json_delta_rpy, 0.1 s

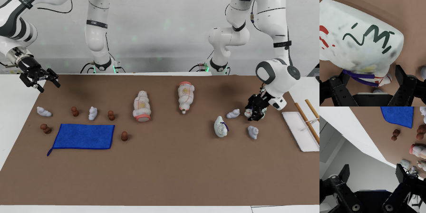R 481 -510 261, 58 69 -45, -80 34 -50, 84. L 453 496 12, -3 -17 -98, 99 -12 -1, 82. Camera 1036 -40 875, -59 2 -80, 1 100 2

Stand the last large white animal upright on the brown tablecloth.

{"right": {"grip": 0.97}, "left": {"position": {"x": 0.4, "y": 1.2, "z": 11.1}}}
